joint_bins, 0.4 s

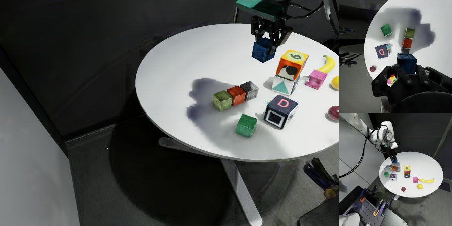R joints -2 30 3 -108 -4 137 88, 632 10 240, -2 -2 -100, 99 12 -2, 49. Camera 149 559 649, 65 -25 -72, -43 -90 -7

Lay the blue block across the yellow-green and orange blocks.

139 144 127 140 128 132 148 23
